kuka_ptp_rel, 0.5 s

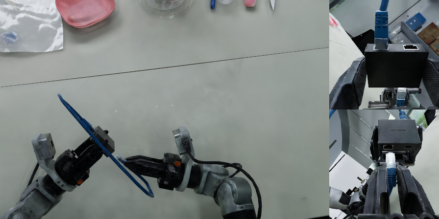R joints -28 -20 4 14 58 47 64, 279 -18 111, 22 95 24, 61 6 -79, 10. L joints -21 20 -3 5 -72 31 -40, 321 29 133, 53 -78 34, -62 -9 78, 56. Camera 79 -61 758, 43 -4 -90, -8 -100 1

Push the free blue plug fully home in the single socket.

R: PTP_REL {A1 -0.31, A2 0.14, A3 -0.02, A4 0.05, A5 0.12, A6 0.27, A7 -0.43}
R: GRIP(0.0)
L: PTP_REL {A1 -0.03, A2 0.00, A3 -0.08, A4 0.00, A5 0.32, A6 -0.24, A7 -0.24}
L: GRIP(43.9)
